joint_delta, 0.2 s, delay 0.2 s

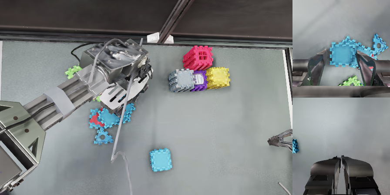R joints -44 -28 58 21 40 32, 133 -256 105, 8 43 -90, 2 -90 -43, 0. L joints 40 33 -3 -14 69 -92, 248 105 27, -31 -2 -95, -68 70 21, 54. Camera 144 192 713, 16 -20 -96, -5 -98 20

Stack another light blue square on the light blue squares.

L500510500499501500501
